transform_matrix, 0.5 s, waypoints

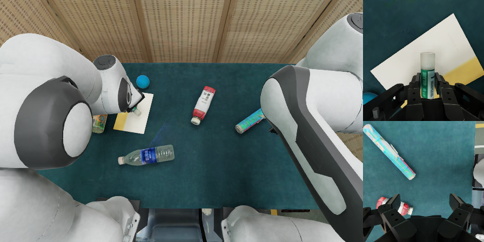R 327 -257 319, -1 2 -100, -100 4 1, 85. L 455 253 51, 2 0 -100, -78 63 -2, 24. Camera 83 -9 856, 37 4 -93, 7 -100 -1
right matrix: -0.037 -0.999 -0.005 0.327 -0.999 0.037 0.018 -0.257 -0.018 0.006 -1.000 0.319; gripper: 0.085
left matrix: -0.626 -0.780 0.020 0.455 -0.780 0.626 -0.003 0.253 -0.010 -0.018 -1.000 0.051; gripper: 0.024

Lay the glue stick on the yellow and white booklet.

left matrix: -0.619 -0.786 0.009 0.454 -0.786 0.619 -0.007 0.252 0.000 -0.011 -1.000 0.041; gripper: 0.000
